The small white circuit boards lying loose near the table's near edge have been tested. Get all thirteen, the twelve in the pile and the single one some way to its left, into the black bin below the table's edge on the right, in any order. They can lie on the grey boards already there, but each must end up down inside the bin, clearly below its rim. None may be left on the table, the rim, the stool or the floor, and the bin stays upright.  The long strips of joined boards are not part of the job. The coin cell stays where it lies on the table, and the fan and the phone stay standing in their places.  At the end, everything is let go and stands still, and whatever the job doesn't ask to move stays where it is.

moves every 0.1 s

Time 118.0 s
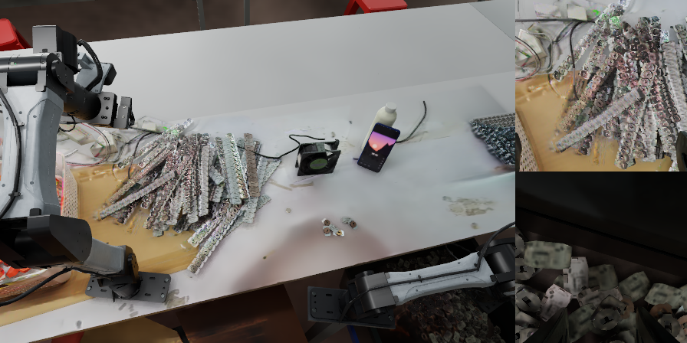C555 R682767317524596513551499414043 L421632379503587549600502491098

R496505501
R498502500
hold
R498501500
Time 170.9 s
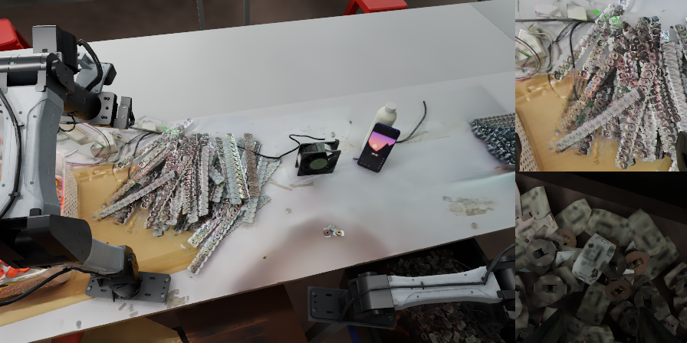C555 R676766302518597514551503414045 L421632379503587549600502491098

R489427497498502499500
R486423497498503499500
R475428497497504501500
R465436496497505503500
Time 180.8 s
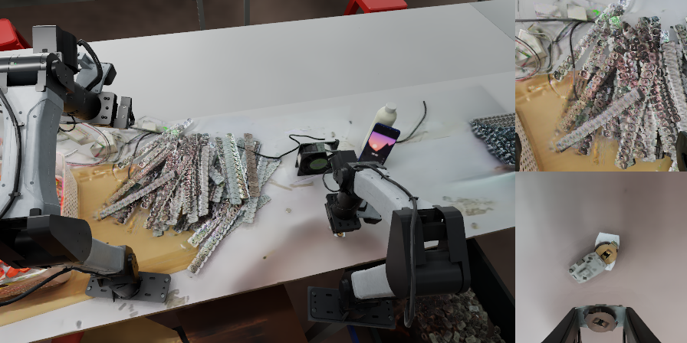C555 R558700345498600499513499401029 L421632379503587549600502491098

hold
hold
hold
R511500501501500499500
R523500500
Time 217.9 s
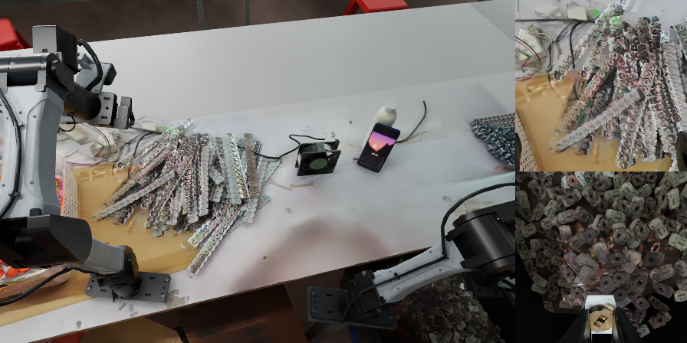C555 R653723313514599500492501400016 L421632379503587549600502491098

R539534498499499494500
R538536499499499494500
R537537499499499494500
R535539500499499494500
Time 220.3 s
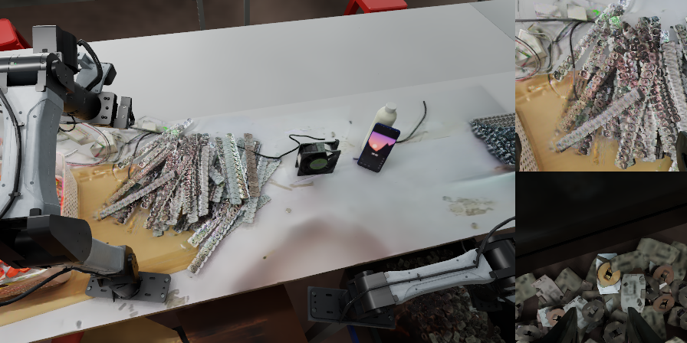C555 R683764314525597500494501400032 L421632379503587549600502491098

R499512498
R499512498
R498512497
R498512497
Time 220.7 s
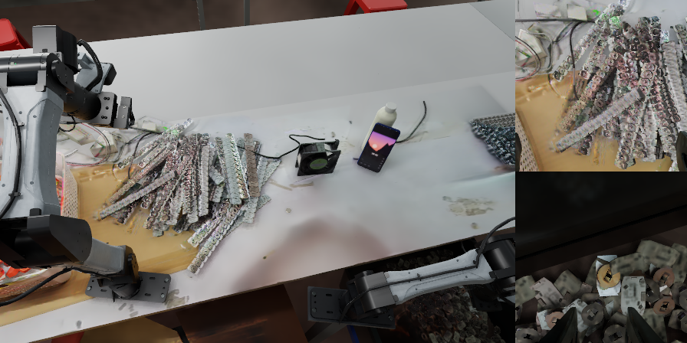C555 R683765313526597499494501400032 L421632379503587549600502491098

R498511498
R498507498
R499502499
hold
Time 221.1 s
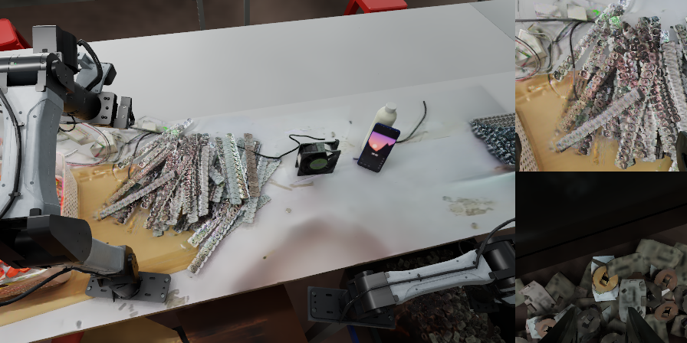C555 R683767313527596499494500400032 L421632379503587549600502491098

hold
R498500500
R497500500
R497500500
R498500500
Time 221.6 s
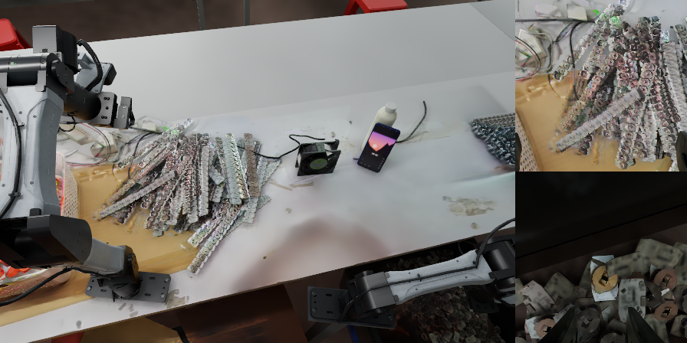C555 R683767313527596498494500400032 L421632379503587549600502491098

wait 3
R500490501
R500481500
R500463500500500500511
R505445501500500499511
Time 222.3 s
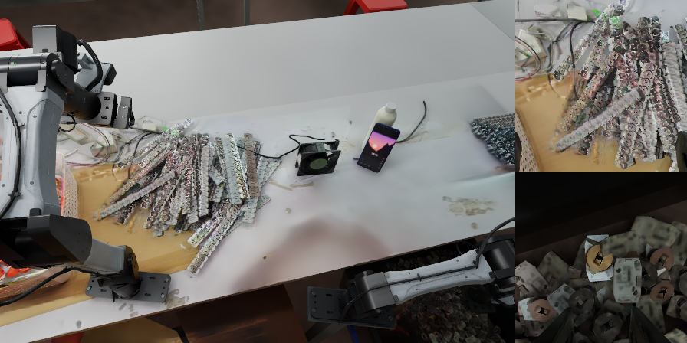C555 R679765312523597498494499400039 L421632379503587549600502491098

R512424503501500497517
R514415503501500496511
R507420502501500498516
R500431500500500500511
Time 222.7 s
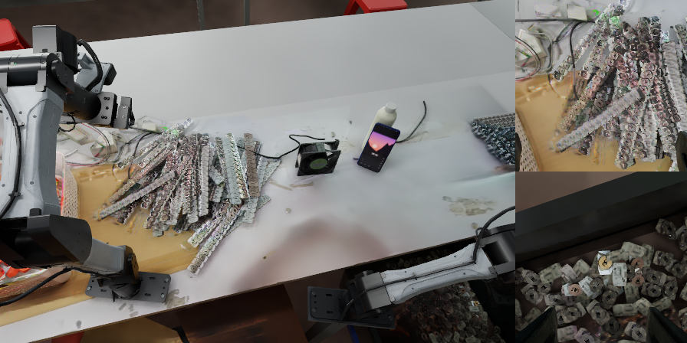C555 R685741313529596499494501400060 L421632379503587549600502491098

R494448499500500502517
R492459499499500503512
R493471499499500503517
R495477499500500502511
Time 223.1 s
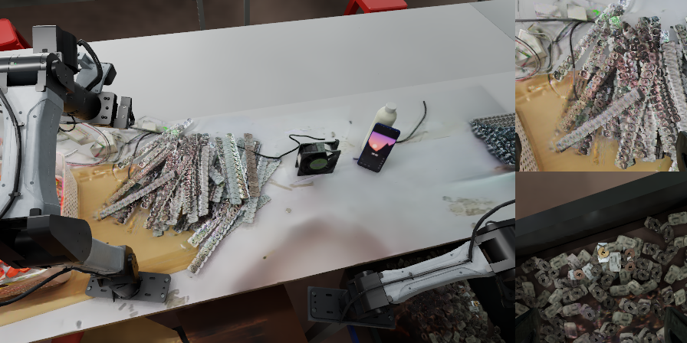C555 R683732313527596498494500400079 L421632379503587549600502491098

R500481500500500500506
R503482501
R506482502
R507481501501500497500
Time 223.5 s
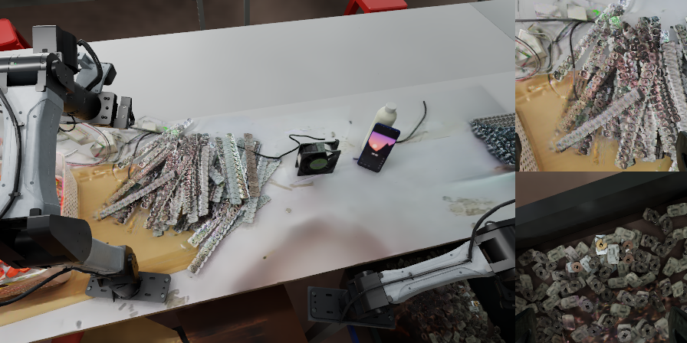C555 R681732312524597498494499400085 L421632379503587549600502491098

R507481501501500497500
R508481502501500497500
R508483502501500496500
R507488502501500497500
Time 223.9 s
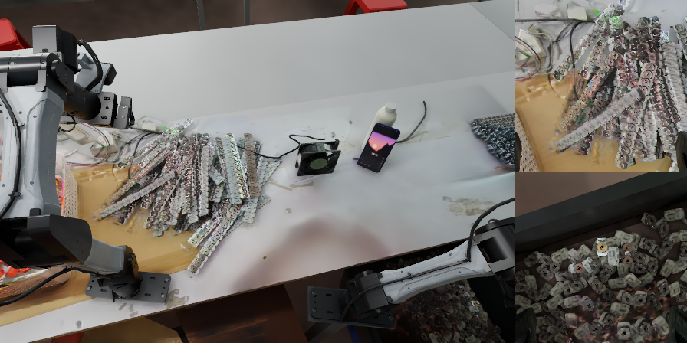C555 R682728313526597498494500400085 L421632379503587549600502491098

R504495501
R502500501
hold
R499502500
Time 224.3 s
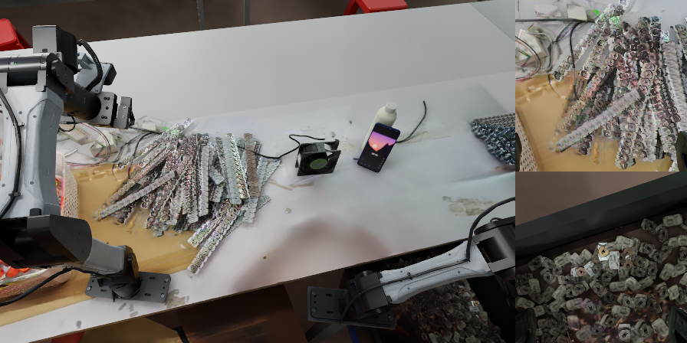C555 R683727313527596498494500400085 L421632379503587549600502491098

R499503500
R499502500
R499502500
R499502500
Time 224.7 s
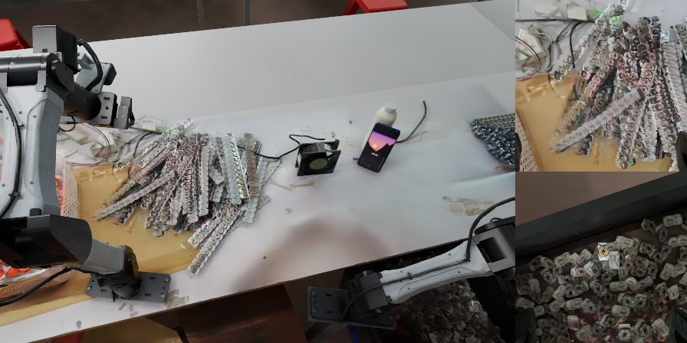C555 R683727313527596498494500400085 L421632379503587549600502491098

R499502500
R499502500
R499502500
R499502500
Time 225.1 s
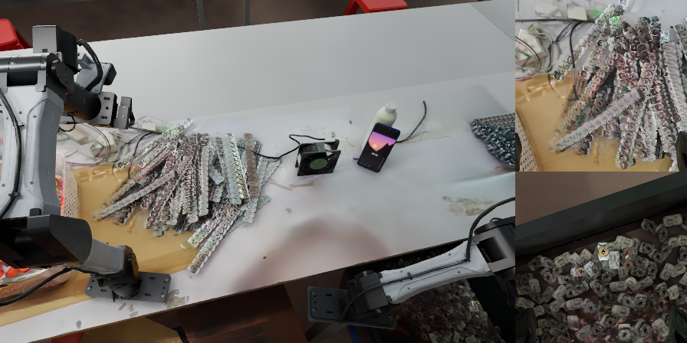C555 R683727313527596498494500400085 L421632379503587549600502491098

R499502500
R499502500
R499502500
R499502500
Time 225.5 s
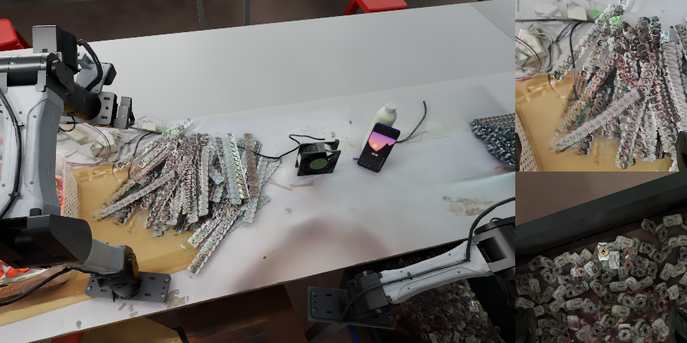C555 R683727313527596498494500400085 L421632379503587549600502491098

R499502500
done
